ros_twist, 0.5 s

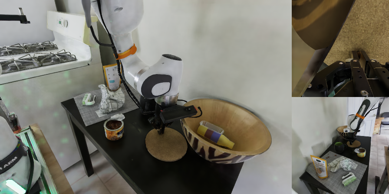R 507 -158 25, -1 1 -100, -93 36 1, 11. Camera 108 -441 503, 61 60 -53, 72 -69 4

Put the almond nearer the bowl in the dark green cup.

twist: {linear: {x: 0.075, y: 0.131, z: 0.163}, angular: {x: 0.00, y: -0.01, z: 0.28}}
gripper: {position: 0.000}
